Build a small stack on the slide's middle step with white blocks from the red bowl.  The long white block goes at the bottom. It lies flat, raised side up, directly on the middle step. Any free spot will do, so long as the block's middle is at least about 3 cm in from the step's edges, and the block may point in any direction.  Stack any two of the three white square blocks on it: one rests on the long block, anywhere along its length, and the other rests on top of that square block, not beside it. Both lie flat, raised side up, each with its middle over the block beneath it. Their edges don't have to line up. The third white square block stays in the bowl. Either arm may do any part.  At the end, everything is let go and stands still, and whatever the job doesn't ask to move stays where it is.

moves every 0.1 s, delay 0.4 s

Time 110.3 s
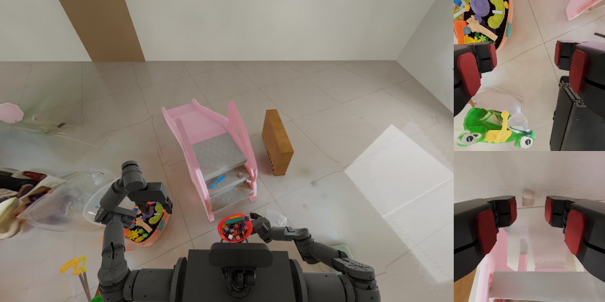C551 R535898407482579559404500471061e586752327 L395775371498600501600502499106e359712340

hold
hold
R500500500500500500507
hold
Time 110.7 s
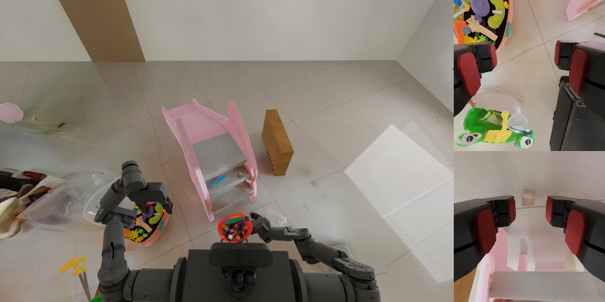C551 R535898407482579559404500471059e586752327 L395775371498600501600502499106e359712340

hold
R500500500500500500508
hold
hold
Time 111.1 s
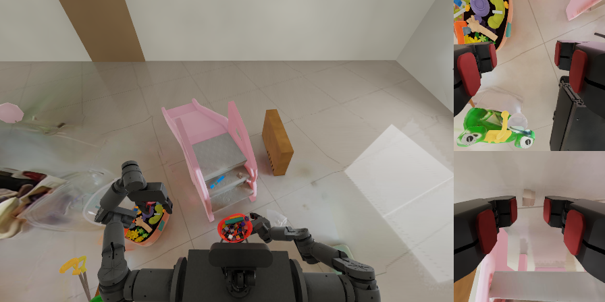C551 R535898407482579559404500471054e586752327 L395775371498600501600502499106e359712340

R500500500500500500511
hold
hold
R500500500500500500511
